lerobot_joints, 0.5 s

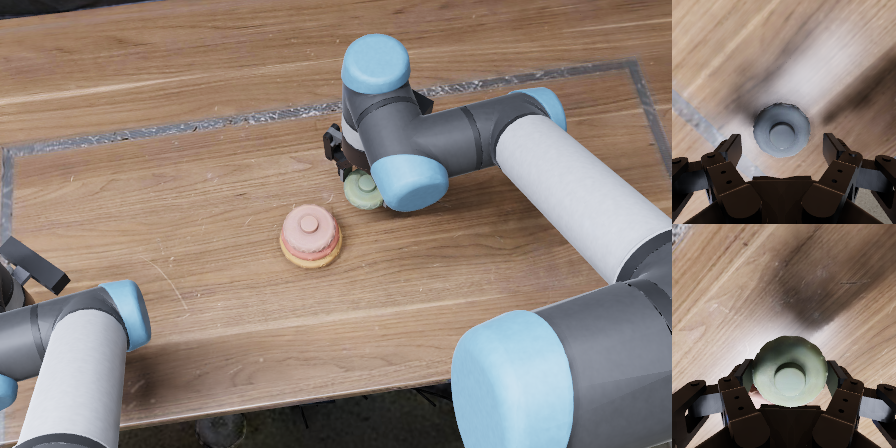R joints -173 -67 101 -123 -90 51, 570 -43 96, 0 0 -100, -69 -72 0, 63. L joints -172 -79 126 -137 -90 51, 428 443 48, -1 0 -100, -69 -73 0, 73. Camera 22 92 1146, 43 -7 -90, -16 -99 0
{"right_j1.pos": -172.7, "right_j2.pos": -67.3, "right_j3.pos": 100.6, "right_j4.pos": -123.3, "right_j5.pos": -90.0, "right_j6.pos": 50.9, "right_grip.pos": 74, "left_j1.pos": -172.0, "left_j2.pos": -78.5, "left_j3.pos": 125.6, "left_j4.pos": -136.8, "left_j5.pos": -90.0, "left_j6.pos": 51.1, "left_grip.pos": 86}

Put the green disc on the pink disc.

{"right_j1.pos": -163.8, "right_j2.pos": -65.8, "right_j3.pos": 97.9, "right_j4.pos": -122.3, "right_j5.pos": -90.0, "right_j6.pos": 59.9, "right_grip.pos": 27, "left_j1.pos": -172.0, "left_j2.pos": -78.5, "left_j3.pos": 125.6, "left_j4.pos": -136.8, "left_j5.pos": -90.0, "left_j6.pos": 51.1, "left_grip.pos": 86}
